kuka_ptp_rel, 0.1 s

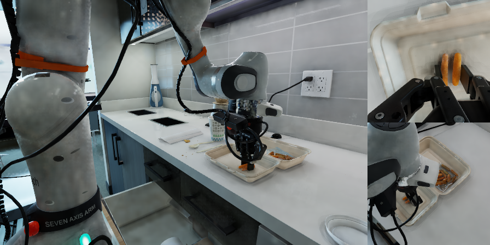R joints -7 10 -2 -136 2 147 6, 500 -74 23, 0 1 -100, 29 96 1, 30. Camera -20 -449 314, 57 79 -23, 81 -59 -3

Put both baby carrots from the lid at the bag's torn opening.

PTP_REL {A1 0.06, A2 -0.01, A3 -0.04, A4 0.01, A5 -0.15, A6 -0.05, A7 0.18}
GRIP(0.4)
